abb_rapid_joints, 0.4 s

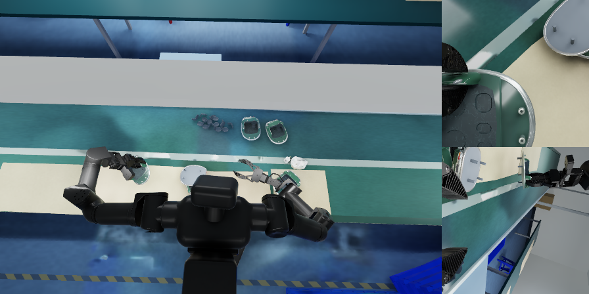R joints 15 -55 30 -97 -15 -39 21, 303 -112 261, 43 89 -14, 88 -37 28, 62. L joints -2 78 -20 -70 -43 -59 -22, 324 484 190, 19 -35 -92, -62 68 -39, 17. Camera -33 -22 1506, 34 1 -94, 3 -100 0
T_ROB_R: MoveAbsJ [15.3,-54.9,30.5,-97.1,-14.9,-39.0,21.4], vmax, fine, tool0;
T_ROB_R: g_MoveTo 61.6;
T_ROB_L: MoveAbsJ [-2.1,78.0,-20.0,-70.1,-42.9,-59.5,-22.0], vmax, fine, tool0;
T_ROB_L: g_MoveTo 16.7;

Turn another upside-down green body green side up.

T_ROB_R: g_MoveTo 62.2;
T_ROB_L: MoveAbsJ [-4.8,75.8,-22.7,-68.3,-55.7,-59.5,-22.7], vmax, fine, tool0;
T_ROB_L: g_MoveTo 0.0;
